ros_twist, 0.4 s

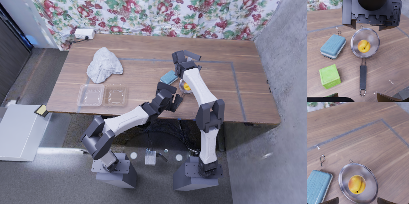R 489 -161 167, 59 -44 -68, -53 -85 9, 73. L 334 -53 142, 75 -42 -51, -44 -89 9, 73. Camera -140 24 981, 49 1 -87, 4 -100 1

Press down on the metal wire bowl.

right_twist: {linear: {x: 0.023, y: 0.010, z: -0.048}, angular: {x: -0.04, y: 0.03, z: -0.19}}
right_gripper: {position: 0.073}
left_twist: {linear: {x: 0.023, y: -0.087, z: -0.068}, angular: {x: -0.06, y: -0.05, z: -0.15}}
left_gripper: {position: 0.073}
